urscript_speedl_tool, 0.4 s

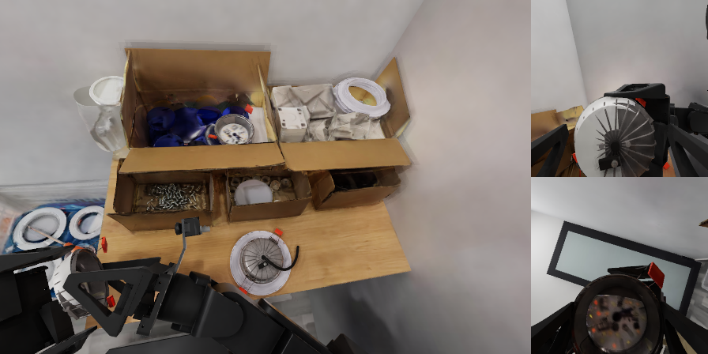R -167 345 40, -96 -19 21, -13 95 28, 80. L -184 343 24, 83 -49 28, 43 24 -87, 97. Camera 503, 12 86 50, 99 -14 0

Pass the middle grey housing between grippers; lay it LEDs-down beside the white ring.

speedl(in_tool([0.000, 0.000, 0.000, 0.00, 0.00, 0.00]), a=5) # right
rq_move(154) # right
speedl(in_tool([0.000, -0.001, 0.000, 0.00, 0.00, 0.00]), a=5) # left
rq_move(5) # left
